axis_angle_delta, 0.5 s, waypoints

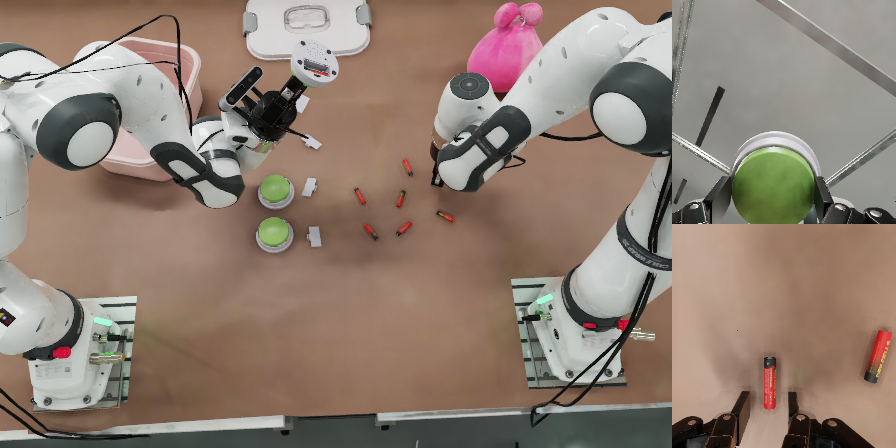R 332 -285 15, 0 0 -100, -93 38 0, 31. L 344 4 412, 1 -50 87, -84 46 27, 67. Camera -272 -23 1195, 39 -1 -92, -5 -100 -1

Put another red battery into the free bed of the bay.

right position: -0.3 0.3 -0.8; rotation: -0.64 0.66 0.39 0.5
left position: 0.0 0.1 0.0; rotation: -0.01 1.00 0.06 0.2; gripper: 2.7
